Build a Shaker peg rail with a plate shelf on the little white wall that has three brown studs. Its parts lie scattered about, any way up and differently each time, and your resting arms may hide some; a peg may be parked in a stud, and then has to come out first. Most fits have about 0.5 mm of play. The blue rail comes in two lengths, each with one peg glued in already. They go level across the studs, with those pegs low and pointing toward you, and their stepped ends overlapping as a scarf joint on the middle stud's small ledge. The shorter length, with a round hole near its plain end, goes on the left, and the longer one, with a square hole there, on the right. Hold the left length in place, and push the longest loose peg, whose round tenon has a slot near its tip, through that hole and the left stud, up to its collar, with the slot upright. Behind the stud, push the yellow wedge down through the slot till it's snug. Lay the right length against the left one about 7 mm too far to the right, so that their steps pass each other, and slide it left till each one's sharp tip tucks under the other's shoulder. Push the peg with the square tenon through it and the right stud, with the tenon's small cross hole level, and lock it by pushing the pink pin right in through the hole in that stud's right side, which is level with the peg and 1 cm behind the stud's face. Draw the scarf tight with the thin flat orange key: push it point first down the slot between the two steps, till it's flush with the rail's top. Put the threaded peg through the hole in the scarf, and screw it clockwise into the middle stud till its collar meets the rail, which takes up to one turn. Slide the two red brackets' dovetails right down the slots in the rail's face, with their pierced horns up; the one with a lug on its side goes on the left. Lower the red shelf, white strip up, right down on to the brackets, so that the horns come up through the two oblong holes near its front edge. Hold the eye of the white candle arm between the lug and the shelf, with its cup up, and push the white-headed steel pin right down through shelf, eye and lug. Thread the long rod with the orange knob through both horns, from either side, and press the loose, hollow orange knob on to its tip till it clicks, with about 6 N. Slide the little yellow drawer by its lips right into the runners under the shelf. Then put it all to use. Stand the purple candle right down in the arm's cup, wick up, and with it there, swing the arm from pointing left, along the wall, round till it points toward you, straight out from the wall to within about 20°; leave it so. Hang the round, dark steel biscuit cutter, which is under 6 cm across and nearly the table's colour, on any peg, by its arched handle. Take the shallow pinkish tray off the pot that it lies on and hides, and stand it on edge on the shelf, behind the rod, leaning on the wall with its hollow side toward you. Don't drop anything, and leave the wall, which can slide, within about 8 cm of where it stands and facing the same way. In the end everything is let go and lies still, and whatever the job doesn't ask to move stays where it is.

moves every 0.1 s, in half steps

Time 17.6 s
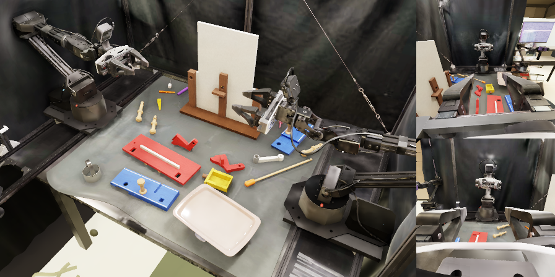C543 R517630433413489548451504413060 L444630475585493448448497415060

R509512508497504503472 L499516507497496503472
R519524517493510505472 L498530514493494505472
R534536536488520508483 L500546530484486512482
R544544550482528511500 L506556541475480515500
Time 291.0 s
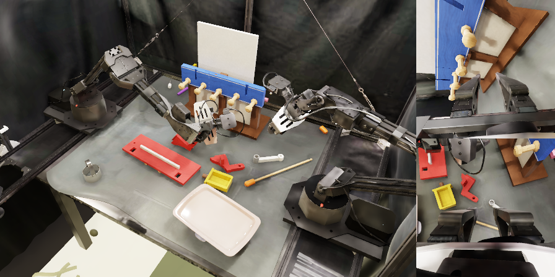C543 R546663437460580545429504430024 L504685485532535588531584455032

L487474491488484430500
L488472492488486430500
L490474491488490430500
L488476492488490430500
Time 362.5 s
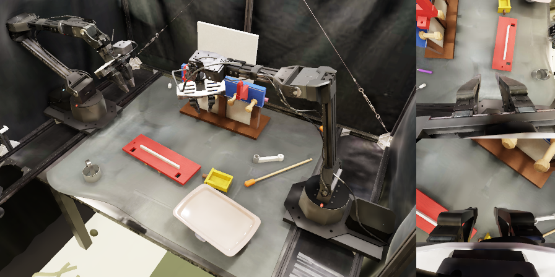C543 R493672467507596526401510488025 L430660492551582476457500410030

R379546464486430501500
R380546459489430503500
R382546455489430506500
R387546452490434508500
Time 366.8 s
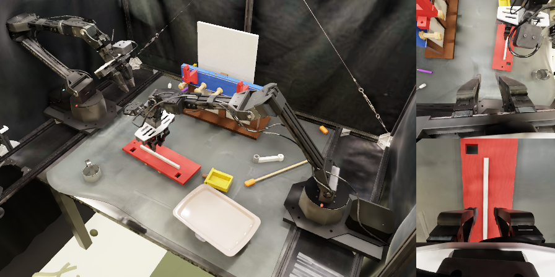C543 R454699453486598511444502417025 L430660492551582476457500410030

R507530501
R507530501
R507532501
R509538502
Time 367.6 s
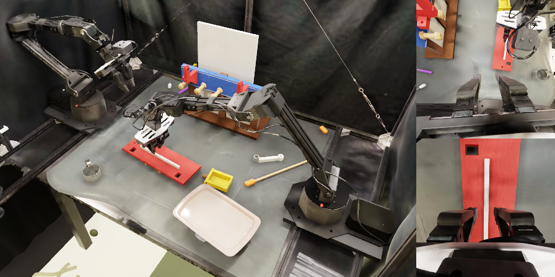C543 R453702453485598511444501417025 L430660492551582476457500410030

R511538502497502494500
R513536501497502494500
R511536502497502494500
R511536502497502494500
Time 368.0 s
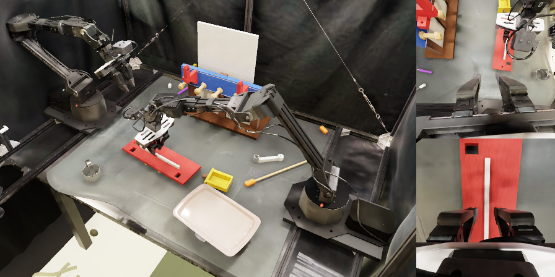C543 R453703453485598511444501417025 L430660492551582476457500410030

R511532502
R511528502
R511528502
R511528502
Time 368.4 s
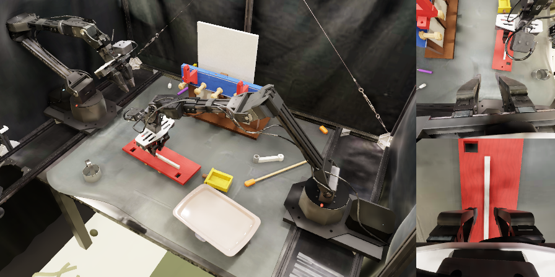C543 R453705453486598511444501417025 L430660492551582476457500410030

R509522502
R506512503
R504506501
R503504500
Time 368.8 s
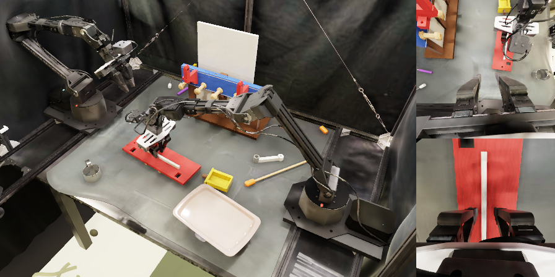C543 R455707453488599510444501417025 L430660492551582476457500410030

hold
hold
hold
R500500500500500500475
R500500500500500500475
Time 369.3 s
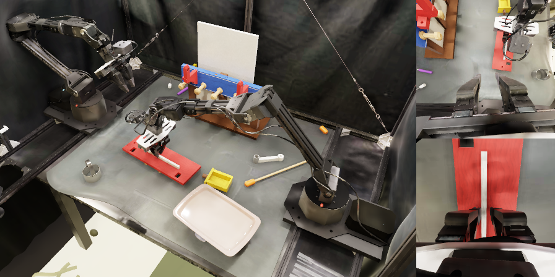C543 R455707453488599510444501417010 L430660492551582476457500410030

R500500500500500500487
R500500500500500500493
R500500500500500500493
R500500500500500500493
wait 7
R500484500
R500468500
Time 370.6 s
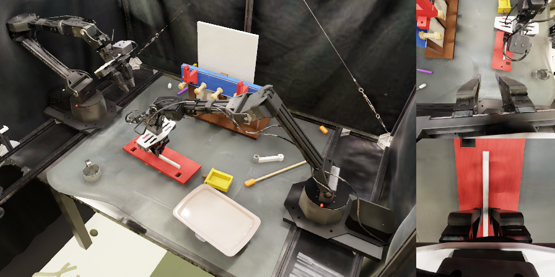C543 R455707453488599509444501417008 L430660492551582476457500410030

R500448503
R497432506
R505412524502500510492
R515394540501498517492
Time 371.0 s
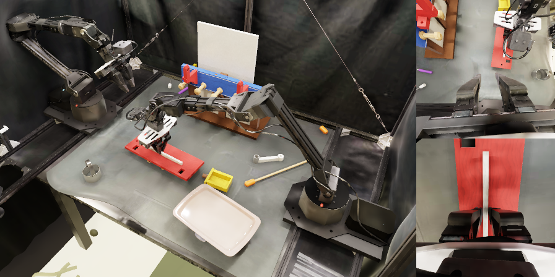C543 R457702454490599508444501417008 L430660492551582476457500410030

R531368561503500524492
R547360567504500525492
R559350564507500528492 L492488488501506501500
R564348558509498529492 L482480475503512503500
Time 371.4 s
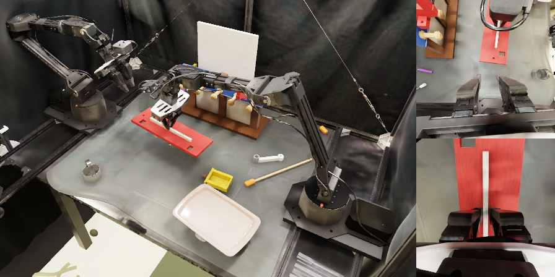C543 R466682465478597509445496416008 L429660492551583476457500410030

R563356546510498528492 L470460462507522507500
R559368537510498525492 L462450455515530511500
R551388524510498522492 L480452468532522513500
R543404518510498519492 L500462482547512513500
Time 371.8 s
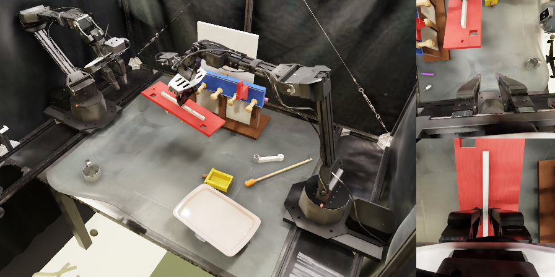C543 R476664471466593513447493416008 L425653485542589480445507417030

R533422508508498515492 L534474477564500507500
R526434504506500514492 L558480466574494499500
R513456501505500510492 L563488433576498488500
R504470498503500508492 L562494410574504481500
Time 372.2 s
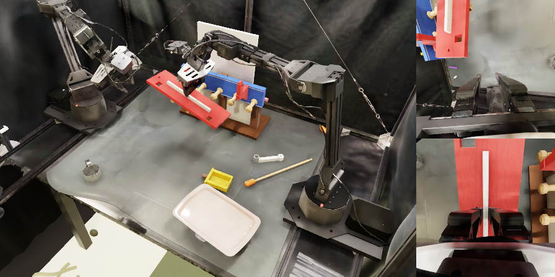C543 R481656473462591516447492416008 L434651476541589520447542426030

R497480497 L555498412574512475500
R497480497 L554496428576514472500
R497480497 L559484459583510467500
R499480499 L563472481587506466500
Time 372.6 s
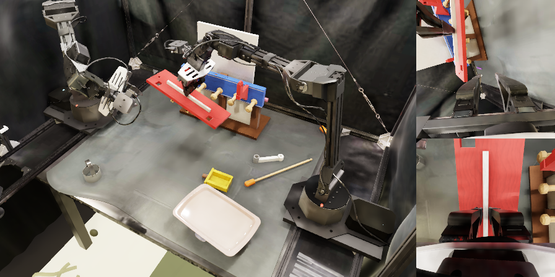C543 R481656472461591516447492416008 L444654463555562556451578461030

R499484499 L557458500580502467500
R497490500 L550450507573498469500
R497496500 L539452511558496474500
R500496500 L532460513546496479500
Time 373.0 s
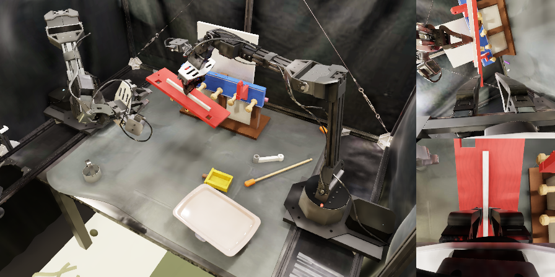C543 R481654472460590516447492415008 L452651463562525575463593500030

R500496500 L527470521525496485500
R500496500 L524478527509498490500
L514482523503498494500
L504484517
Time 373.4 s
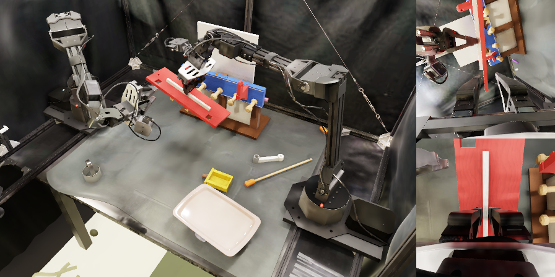C543 R481654472460590516447492415008 L456650465561517577466594506030

L498484511
L496484507
L496484507
L496484507
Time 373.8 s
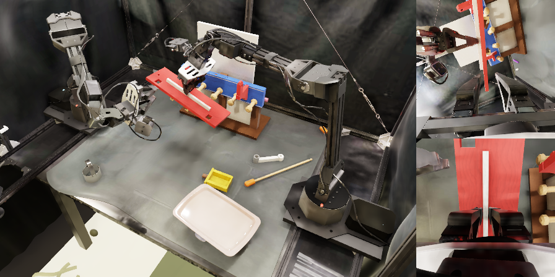C543 R481654472460590516447492415008 L456650466561517577466594507030

L496484507
L497488506
L497490506
L499496501
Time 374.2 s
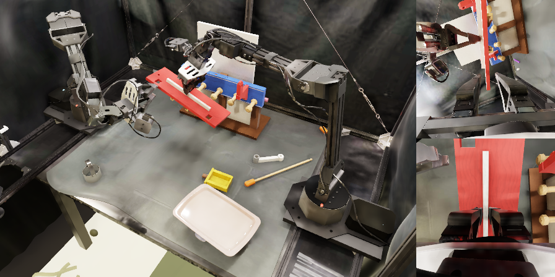C543 R481654472460590516447492415008 L456648466561516577467594507030

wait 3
L503500506
L506502508
L511502512500502497500
L514504515
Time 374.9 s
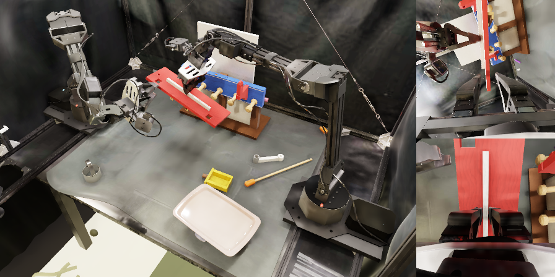C543 R481654472460590516447492415008 L456648468562516577468594507030

L513504512
L513504512
L512504514
L514504515501500499500
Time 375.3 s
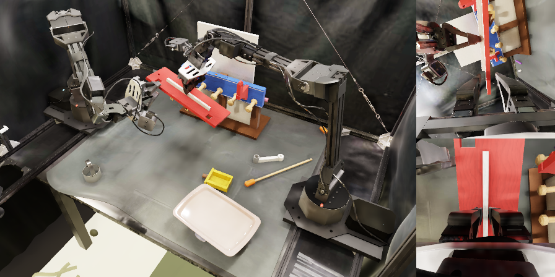C543 R481654472460590516447492415008 L458648470562515577468594507030

L512506514
L513506512
L513504512
L513504512
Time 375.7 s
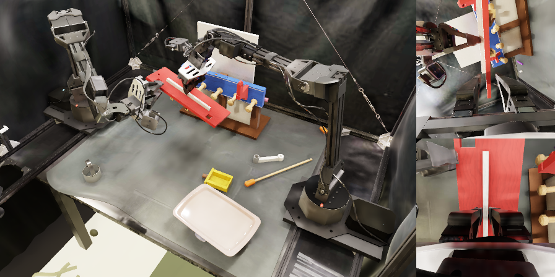C543 R481654472460590516447492415008 L460649472562514577468595508030

L512504514
L512506516
L512506514
L512504514
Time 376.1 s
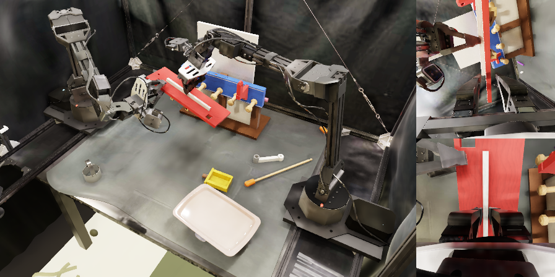C543 R481654472460590516447492415008 L462649474562514577468595508030

L512504514
L511504512
L509504508
L506504505
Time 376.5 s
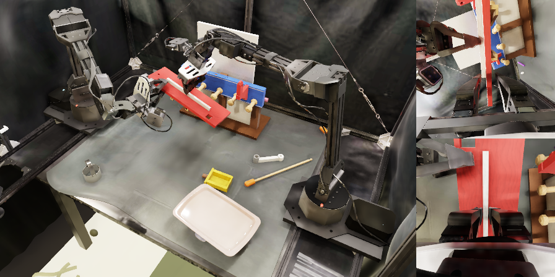C543 R481654472460590516447492415008 L463649476562514577468595508030

L504502504
L504502504
L504502504
L504504501
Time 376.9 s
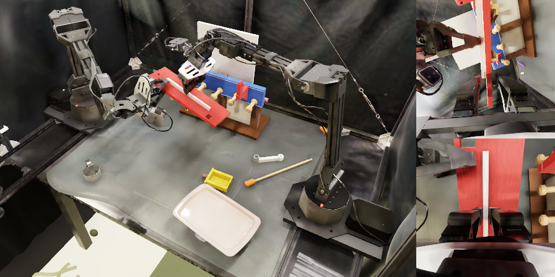C543 R481654472460590516447492415008 L464649476562514577468595508030

L503504503
L503504500
hold
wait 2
L500502500501500499470
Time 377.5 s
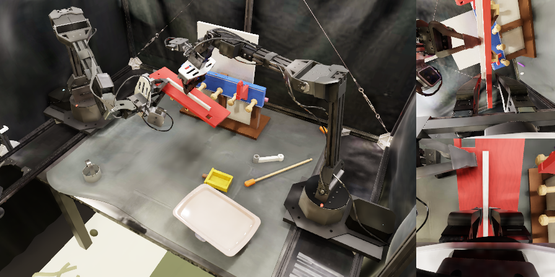C543 R481654472460590516447492415008 L464650476562515577469595507024

L500502500501500499470
L500500500501500501482
L500502500501500501491
L500500500501500501491
L500502500501500501491
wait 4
R500500500500500500514
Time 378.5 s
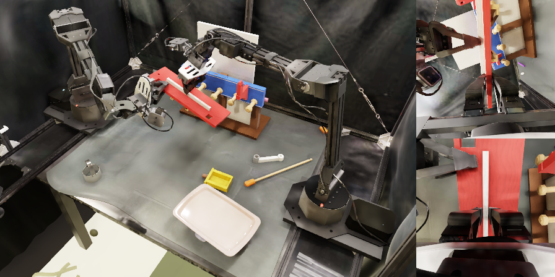C543 R481654472460590516447492415009 L464650476562514577469595508010

R500500500500500500512
R500500500500500500509
hold
R507486498
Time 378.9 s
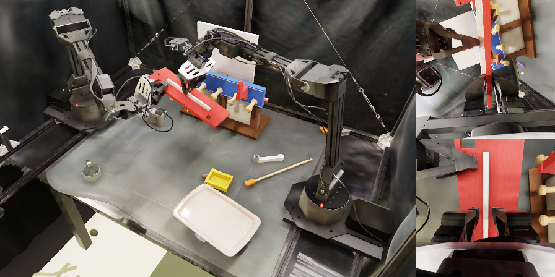C543 R481654472460590516447492415019 L464650476562514577468595508010

R514474496
R519456493
R525442493
R524448495
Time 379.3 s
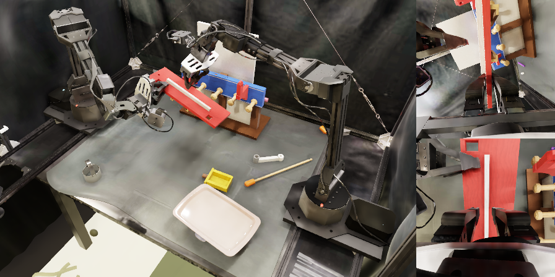C543 R483646471459590517448492415019 L464650476562514577468595508010

R521458495
R513478498
R507492501
R504498501
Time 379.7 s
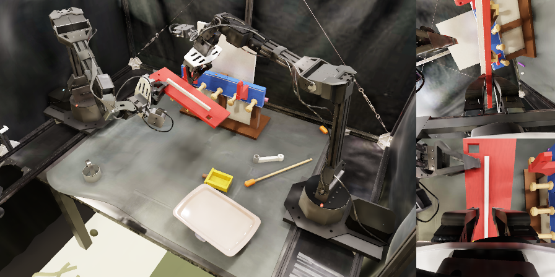C543 R485642471459590517448492415019 L464650476562514577468595508010

hold
hold
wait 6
R508510491500500497500
R518520484497500494500
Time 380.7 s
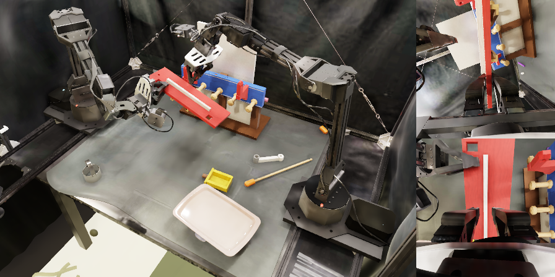C543 R486642471460590517447492415019 L464650476562514577468595508010

R541528470497502492500
R556532459497504489500
R575530449500506492500
R591532444501508493500
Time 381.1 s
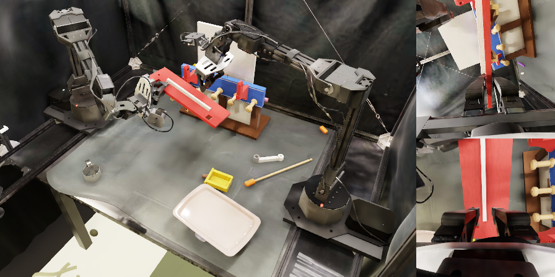C543 R497646464464592517445494417019 L464650476562514577468595508010

R599530441506510497500
R603534442507512498500
R609540445510512501500 L506484500498502496491
R613546449511514502500 L510468501498502493491
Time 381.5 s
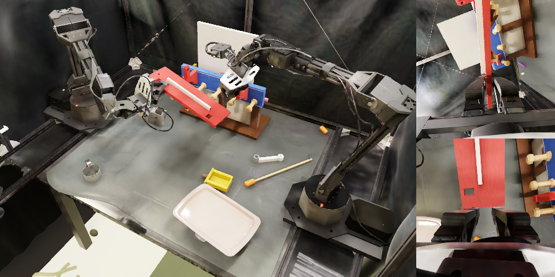C543 R515649453464590525440498420019 L464649476563514577470595508010

R616554451514516505500 L517442508496500483491
R615560450516516506500 L522422512495496476491
R604562454513514506500 L532428521493490469491
R594560455512514505500 L541444529494488465491
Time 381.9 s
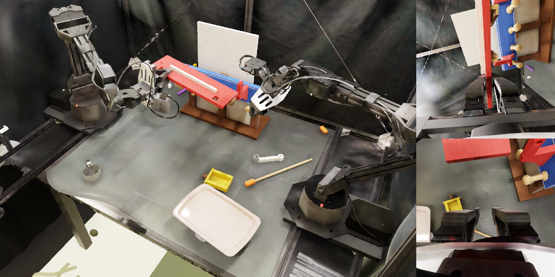C543 R532654445460584536434501425019 L467639479562508578480598506010

R577556462509512502500 L565474545491492468491
R563550466506508500500 L584496557489498474491
R545542474504506498500 L583512569492502485491
R534534480 L572516578495502493491
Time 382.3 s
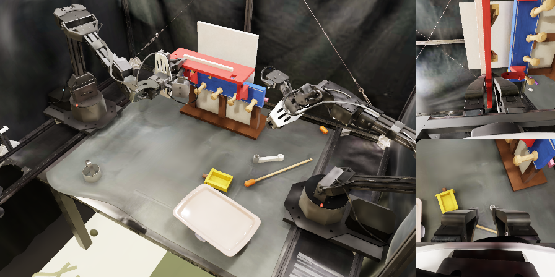C543 R545659438459579546429504429019 L481635491560503580497600499010

R521528489 L549520571
R510526495495500493500 L532520566501500501491
R503526500495500493500 L515522540
R501524501495500493500 L505524521
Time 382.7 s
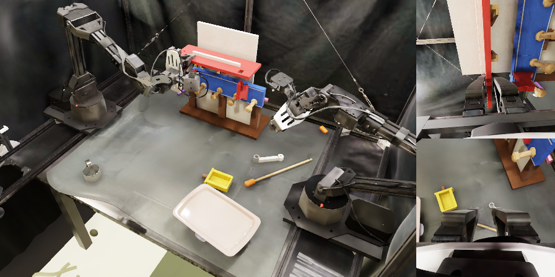C543 R546660437458578547429504430019 L486638502559502581497600499010

R500524500495500493500 L502532504
R500524500494500495500 L503536500
R499520501494500495500 L504530496
R499512501 L504524496
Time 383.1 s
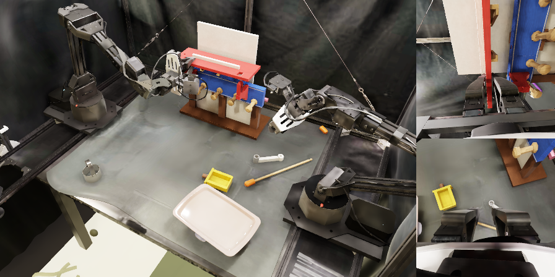C543 R546662437460580545429504430019 L486641503560502580498600499010

R500506500 L504518496
L504516496
L503512497
L501506499
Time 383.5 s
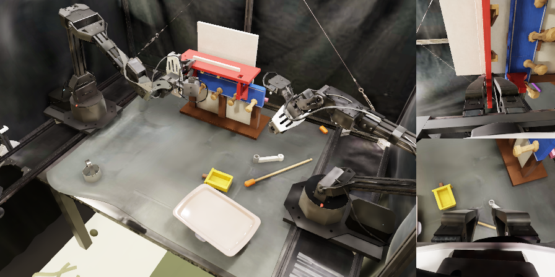C543 R546662438461580545429504430019 L486643502560502580497600499010

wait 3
L499500499
L499502499
L499504499
L500506500
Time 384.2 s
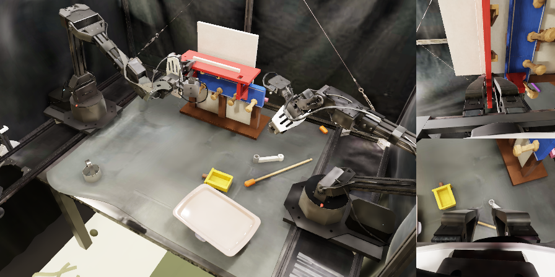C543 R546663437461580545429504430019 L486644502560502580498600499010

L501506499
L500506500
L499506499
hold
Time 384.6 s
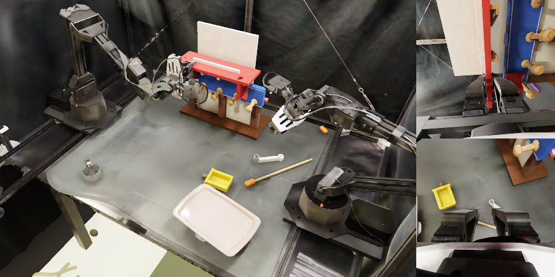C543 R546663437461580545429504430019 L486644502560502580497600499010

L500504500
L500504500
L500504500
L499506499
